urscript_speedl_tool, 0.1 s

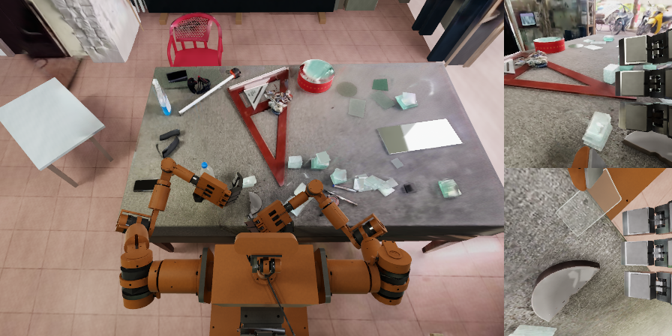R 62 1344 411, -4 91 42, 95 16 -25, 53, tips -133 -50 134, -153 -110 131, -131 -140 130, -107 -164 117. L -145 1212 584, 15 51 85, 93 -37 5, 44, tips -133 60 129, -139 111 126, -114 137 127, -89 161 115. Camera 1374, -1 87 49, 100 1 0

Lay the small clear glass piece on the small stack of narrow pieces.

speedl(in_tool([-0.003, 0.004, 0.007, 0.00, 0.00, 0.00]), a=5) # right
rq_move(138) # right
set_thumb([0.000, 0.000, 0.000]) # right
set_index([0.000, 0.000, 0.000]) # right
set_middle([0.000, 0.000, 0.000]) # right
set_ring([0.000, 0.000, 0.000]) # right
speedl(in_tool([0.000, 0.000, 0.000, 0.00, 0.00, 0.00]), a=5) # left
rq_move(165) # left
set_thumb([0.000, 0.000, 0.000]) # left
set_index([0.000, 0.000, 0.000]) # left
set_middle([0.000, 0.000, 0.000]) # left
set_ring([0.000, 0.000, 0.000]) # left
